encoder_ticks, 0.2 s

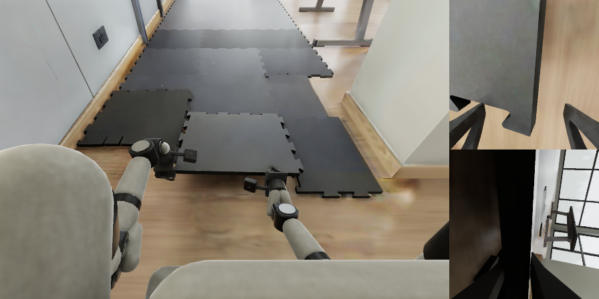R joints 12 -1 -10 -76 -93 11 8, 589 -115 104, 96 -2 -28, 28 1 96, 19. L joints -9 16 -1 -82 -66 -2 -74, 583 253 115, 19 -10 -98, -98 0 -19, 73. Torso joints 14. Base. Camera 64 60 753, 70 0 -71, 0 -100 0
2186,2031,1930,1180,990,2176,2135,19,1948,2234,2033,1120,1293,2025,1201,73,14,0,0,2048

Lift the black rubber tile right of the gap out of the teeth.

2185,2029,1930,1185,991,2176,2131,0,1956,2253,2042,1065,1308,2026,1167,74,14,0,0,2048
